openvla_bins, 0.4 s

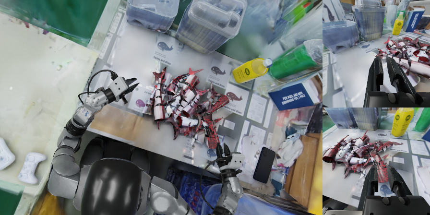R 245 153 811, -5 -80 59, 96 12 24, 21. L -97 -96 760, 75 -47 46, 54 84 -1, 13. Camera 875, 22 -12 -97

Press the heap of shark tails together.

158 118 142 106 131 180 84 133 124 135 130 128 124 38
